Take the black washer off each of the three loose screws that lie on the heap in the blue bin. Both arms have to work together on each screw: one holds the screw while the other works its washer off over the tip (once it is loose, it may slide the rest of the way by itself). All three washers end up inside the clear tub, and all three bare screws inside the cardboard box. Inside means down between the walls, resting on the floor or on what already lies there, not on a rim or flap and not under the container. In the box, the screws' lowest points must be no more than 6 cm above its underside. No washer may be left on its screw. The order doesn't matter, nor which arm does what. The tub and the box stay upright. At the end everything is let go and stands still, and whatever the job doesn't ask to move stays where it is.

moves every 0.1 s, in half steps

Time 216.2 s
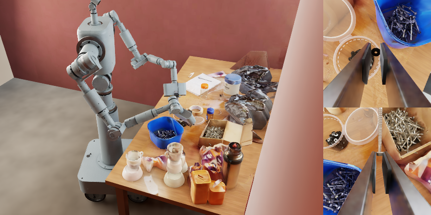C534 R550782623540585534564500423009e440750577 L528787673506583445402494480014e468739782 E500537

R622494506496552508491 L554538564516496498500
R606508509496544504491 L539548535512498498500
R588524513498534502491 L526556507
R563546516500518502491 L514556486
R543560517 L505556474
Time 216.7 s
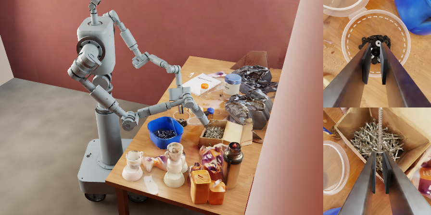C534 R575789626547586519537501407009e456743591 L536801678508587451402497478014e471736781 E500537

R534566515 L501548472
R530568515 L501544476
R526560513 L502524486
R522550513 L500504496
R510526508
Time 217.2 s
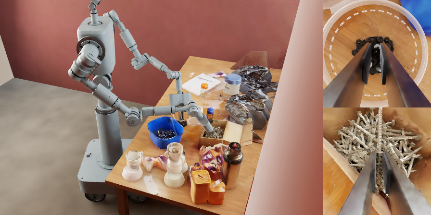C534 R582804629546587519537501407009e460740596 L536808674508587451402496478014e470736776 E500537

R500506502
hold
hold
R500500500500500500514 L500500500500500500514
R502500500500500500511 L500500500500500500513
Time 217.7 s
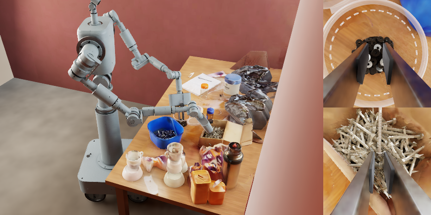C534 R582805629546587519537501407018e460740596 L536808674508587451402496478025e470736776 E500537

R502498500500500500505 L500500500
hold
hold
hold
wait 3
R490476496 L496480512
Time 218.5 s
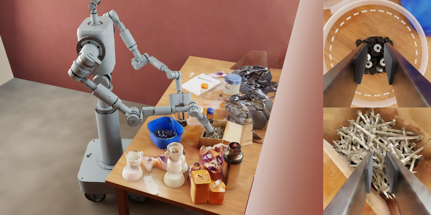C534 R582804629546587519537501407020e460740596 L536807674508587451402497479027e470736776 E500537

R480450493 L495460524
R474426487 L497450528
R467410483 L497446528
R450418485494492502500 L497444522500500500516
R436432488490486504500 L498440516498500500516
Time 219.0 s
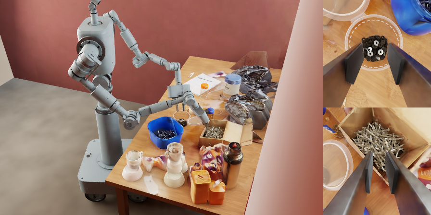C534 R571783626544588518541499409020e457743591 L535793680507587451402497479041e471736784 E500537

R416462492480472507500 L498438502486502502500
R396490499470456511500 L496438490476504503500
R390500501472450513500 L496440484476502505500
R388502501474450515500 L495444476476502505500
R386504501474450517500 L497446476476504503500
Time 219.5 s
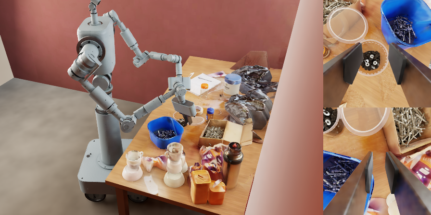C534 R542780626525596511576487437020e453745583 L534776676503575434402489484043e471737788 E500537

R388504501476450517500 L495452478478504505500
R386504503480448517500 L498474488490502502500
R386504503483448519500 L500494498
R394512501485448520500
R402518501489448520500
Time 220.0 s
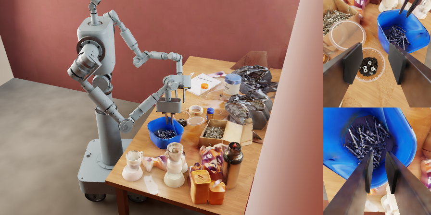C534 R511782627504600501599496485020e449746578 L533771674501570429402487486043e470737788 E500537

R434544500494470512500
R464570501496490504500
R480582499
R492586498
R494574498
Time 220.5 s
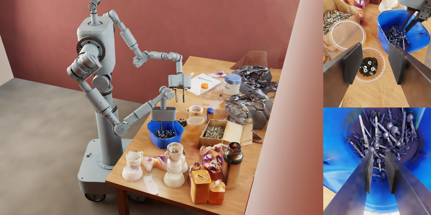C534 R503801628500600499600500495020e441750575 L533771674501570429402487486043e470737788 E500537

R494562498
R496534498
R498508498
hold
hold
R500504500502496500500
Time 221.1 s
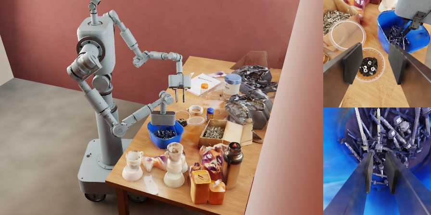C534 R503807627500600499600500495020e438752575 L533771674501570429402487486043e470737788 E500537

R502506500502494500500
R502506500502496500500
R502506500
R500508500
R498508500
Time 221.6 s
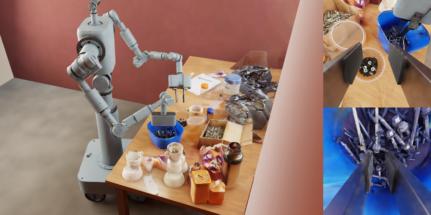C534 R504809627500600500600500498020e438752574 L533771674501570429402487486043e470737788 E500537

R498508500
R500508500
R500508500
R500508500
R500508500
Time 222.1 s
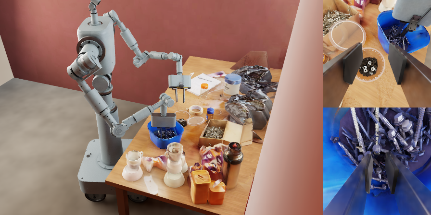C534 R504811627500600500600500498020e437752574 L533771674501570429402487486043e470737788 E500537

R498508500
R500506500
hold
hold
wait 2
R494502500
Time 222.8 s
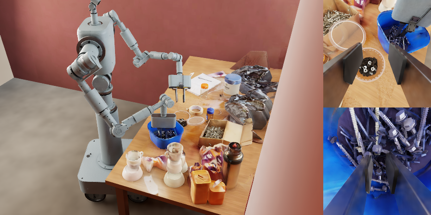C534 R503812627500600500600500498020e437752574 L533771674501570429402487486043e470737788 E500537

R492502500
R494500500500500500492
R498498500500500500492
R500500506
R500500512
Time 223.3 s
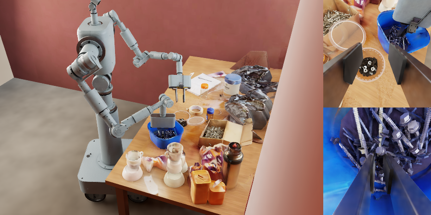C534 R503812628500600500600500498012e436752574 L533771674501570429402487486043e470737788 E500537

R500500514
R500500512
R500500506500500500493
R500500502500500500493
hold
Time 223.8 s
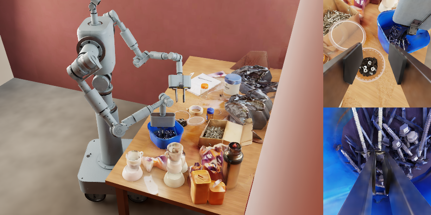C534 R502812630500600501600500498009e437753576 L533771674501570429402487486043e470737788 E500537

hold
hold
hold
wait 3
R502476498502500500491 L484500484
R502454498504500498491 L469498469
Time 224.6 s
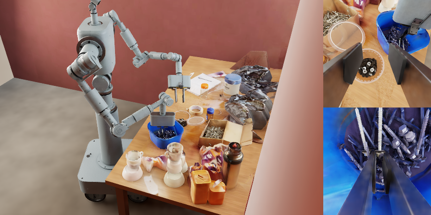C534 R502809630500600501600500498009e435752574 L531771672501571429402488486043e469738787 E500537

R510454500526502489491 L451496453
R512462500548504485491 L438496442498500500500
R508464490552506485491 L434496436
R508464490552508485491 L432496436
R510464488552506485491 L436500434
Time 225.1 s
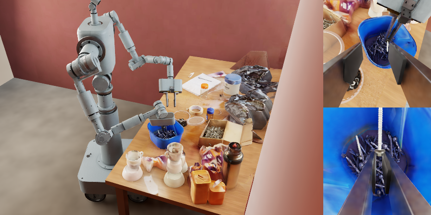C534 R507797631516588544599487492009e420754563 L515770657502570429402488485043e464742779 E500537

R506464490552504487491 L442506433e483508464
R506474490542506491491 L465516447e489504470
R504480494532504493491 L485526460
R500490496516502496491 L495536456
L499544452
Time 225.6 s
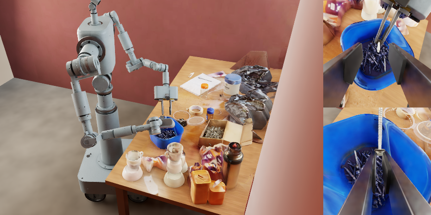C534 R508791630523570567597483484009e406754559 L509777643501570428402487485043e461743770 E500537

L499540458
L497534464
L498518482
L498504496
hold
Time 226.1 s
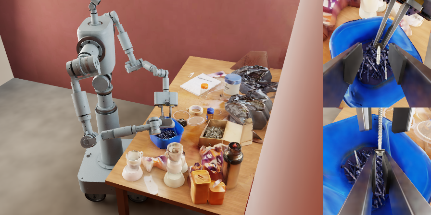C534 R508791630523570567597483484009e406754559 L509782637501570429402487486043e460742765 E500537

hold
L496510490500498502484
L491518480500498500484
L491520480
L495520480
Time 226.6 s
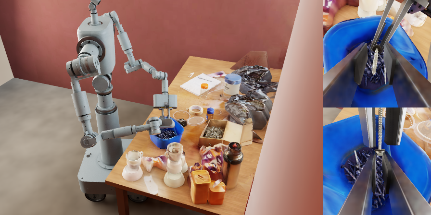C534 R508791630523570567597483484009e406754559 L508786633502570428402487485027e458743762 E500537

L498514486
L498508492
L500504496
hold
L500500500500500500482
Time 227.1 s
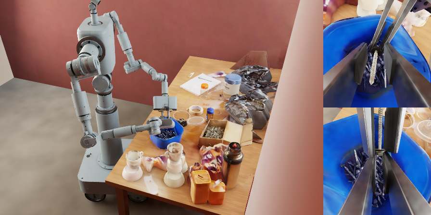C534 R508791630524570567597482484009e406754559 L508787632502570429402487485020e458742761 E500537

L500500500500500500482
hold
hold
hold
L500500500500500500505
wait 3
L498496506
L498490512
L501478520
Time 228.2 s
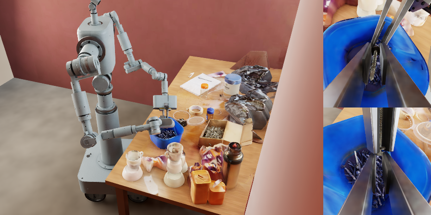C534 R508790630524570567597482484009e406754559 L507786633502570429402488485013e458743762 E500537

L501470530
L501466536
L501462538
R500504498 L501464536
R500506494 L501468532
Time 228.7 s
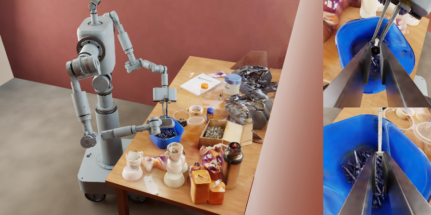C534 R508791630524570567597482485009e407754559 L507777643502570429402487485013e460744770 E500537

R522488489498510506491 L515490540504500500500
R542470485494522512491 L529512545508500500500
R565454480492534514491 L542524557512498498500
R581446480490542516491 L550528569514498498500
R602462487490546516491 L552528572514498498500
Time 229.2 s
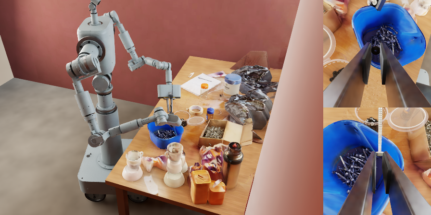C534 R524783624532578553589494456009e419753562 L516780657503576435402490483013e464742777 E500537

R618480492492550516491 L552528574516496498500
R620488496494550514491 L552530574516496498500
R622492500494552512491 L552528572514498498500
R620494500494552510491 L552534566516498498500
R622492500496552508491 L550540563518496497500
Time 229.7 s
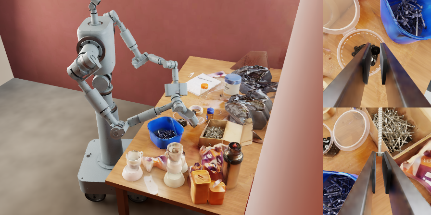C534 R553782621542585531560500420009e442749576 L529788675506584446402494480013e470738784 E500537

R604510505498544504491 L537546533510498498500
R586526511498534502491 L526554505
R560546514500518502491 L514556488e491504470
R545556519 L505554474e491504460
R532566515 L501550470
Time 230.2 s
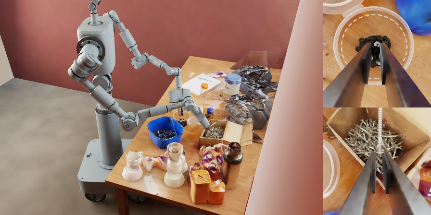C534 R576793624547586519537501407009e456743589 L536804676507587451402496478013e470737779 E500537

R530566515 L501544474
R526558515 L500524486
R522550513 L498504496
R512528508
R500506502
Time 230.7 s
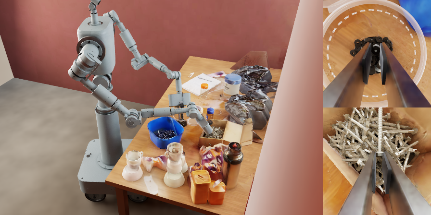C534 R581805626546587519537501407009e459741594 L536808674507587451402496478013e469737776 E500537

hold
hold
hold
hold
R500500500498500500514 L500502502502500500514
R500500500500500500511 L500500502502500500514
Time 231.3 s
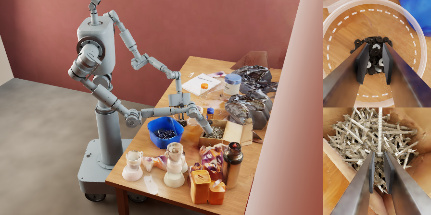C534 R581805626546587518537500407018e459741594 L536808674507587451402496479025e469737775 E500537

R500500500500500500505
hold
hold
hold
hold
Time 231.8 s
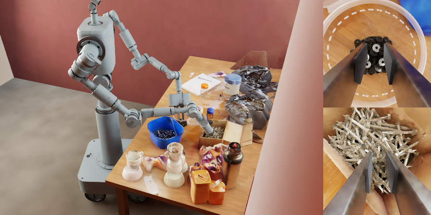C534 R581805626546587518537500407020e459741593 L536808674507587451402496479027e469737776 E500537

hold
hold
R490474496 L498480510
R478446491 L497458522
R472422485 L497450528
R466406483 L497446530
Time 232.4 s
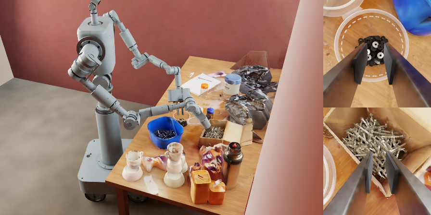C534 R576791625546587518537500407020e457743590 L535799678507587451402496479027e470737780 E500537

R446418488494490502500 L499442524498500500516
R428434492488480504500 L496440514498500500516
R408466499478466507500 L496438502488502500500
R392494505470452509500 L498436490476504503500
R386504507470448513500 L498440484474504505500
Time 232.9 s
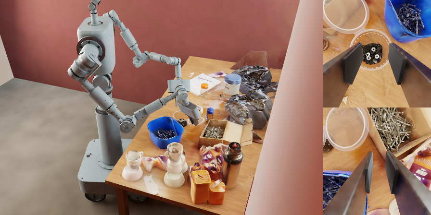C534 R551780624534593514564488425020e452745582 L534782679504581441402492482043e470737787 E500537

R384504507472448515500 L497444478476502503500
R384504509476446515500 L497446478478502503500
R382504509476446515500 L495452478480504505500
R382504509480446517500 L498474488490502502500
R384506509483444518500 L500494500
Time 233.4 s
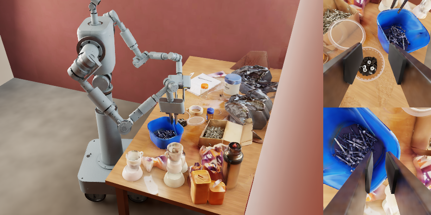C534 R518781627513599505595489471020e448746576 L533772675501571429402487485043e469738788 E500537

R390510507485444518500
R394512509487444518500
R424540504492464512500
R456568503496484506500
R476584499498494504500
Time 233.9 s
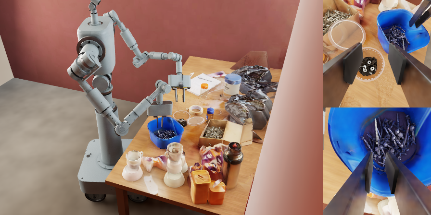C534 R498792629501600499600499506020e443749572 L533771675501571429402487485043e469738788 E500537

R492590500
R494578498
R494566498
R496534498
R496506498
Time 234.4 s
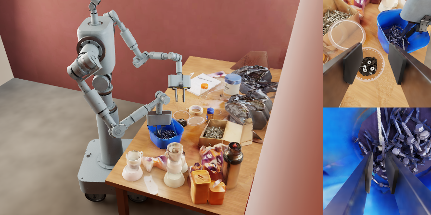C534 R497808629500600499600500506020e436752571 L533771675501571429402487485043e469738788 E500537

hold
hold
R502504502500494500500
R504506504500488500500
R504504502500488500500
R504504502500488500500
